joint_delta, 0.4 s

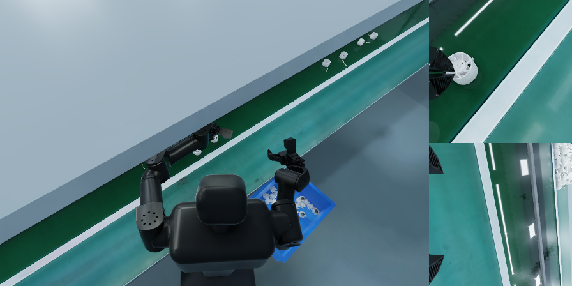R joints -2 -8 -16 -134 35 70 65, 479 -343 148, 80 20 -57, 27 -96 4, 94. L joints -73 12 -82 -68 -19 35 -65, 615 -2 74, 33 -12 -94, -88 33 -35, 2. Camera -186 39 1308, 52 -3 -85, -5 -100 1

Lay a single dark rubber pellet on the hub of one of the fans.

L500478508568504454527498
